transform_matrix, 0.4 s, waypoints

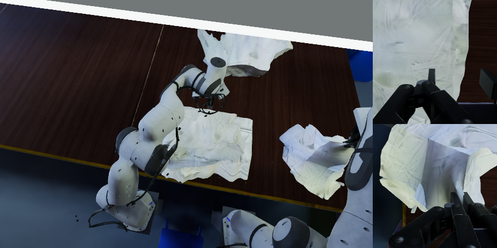R 381 -545 570, -1 1 -100, 100 7 -1, 9. L 631 -14 287, -1 -2 -100, 100 3 -1, 63. Camera 82 29 1218, 38 7 -92, 18 -98 0
right matrix: -0.075 0.997 -0.011 0.381 0.997 0.075 0.014 -0.545 0.015 -0.010 -1.000 0.570; gripper: 0.009
left matrix: -0.030 0.999 -0.011 0.631 0.999 0.030 -0.024 -0.014 -0.023 -0.012 -1.000 0.287; gripper: 0.063

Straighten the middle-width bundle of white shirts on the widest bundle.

right matrix: -0.103 0.995 -0.001 0.380 0.995 0.103 0.000 -0.550 0.000 -0.001 -1.000 0.585; gripper: 0.000
left matrix: -0.035 0.999 0.000 0.645 0.999 0.035 0.004 -0.021 0.004 0.000 -1.000 0.211; gripper: 0.062
